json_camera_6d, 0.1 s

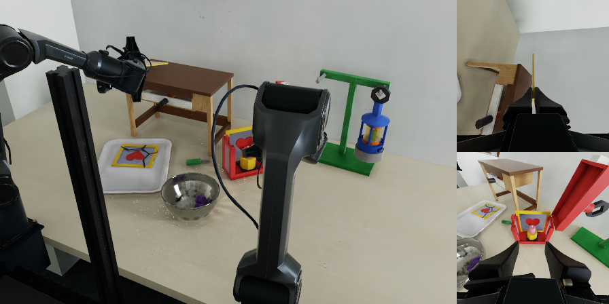R 90 -13 1067, -30 1 95, 94 -18 30, 49. L -249 -229 1190, -13 -29 95, -3 -96 -29, 4. Camera 706, 0 -84 -54
{"right": {"position": [0.090, -0.013, 1.067], "rotation": [-0.180, -0.983, -0.042, 0.937, -0.185, 0.297], "gripper": 0.049}, "left": {"position": [-0.249, -0.229, 1.190], "rotation": [-0.991, 0.065, -0.117, -0.029, -0.956, -0.291], "gripper": 0.004}}

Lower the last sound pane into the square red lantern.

{"right": {"position": [0.090, -0.013, 1.067], "rotation": [-0.181, -0.983, -0.042, 0.937, -0.185, 0.297], "gripper": 0.050}, "left": {"position": [-0.251, -0.222, 1.195], "rotation": [-0.990, 0.073, -0.121, -0.034, -0.954, -0.297], "gripper": 0.000}}
